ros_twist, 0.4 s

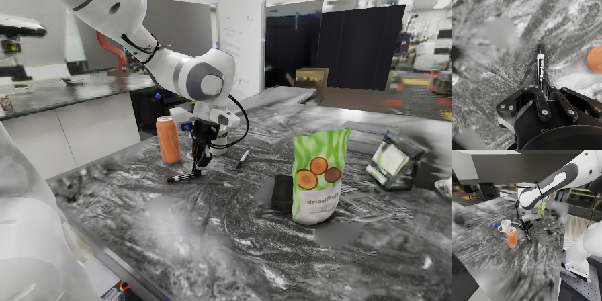R 413 122 20, -28 15 -95, 47 88 0, 15. Camera 33 -367 383, 65 62 -44, 67 -74 -5

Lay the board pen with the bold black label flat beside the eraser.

twist: {linear: {x: 0.000, y: 0.000, z: 0.111}, angular: {x: -0.01, y: 0.00, z: -0.01}}
gripper: {position: 0.000}
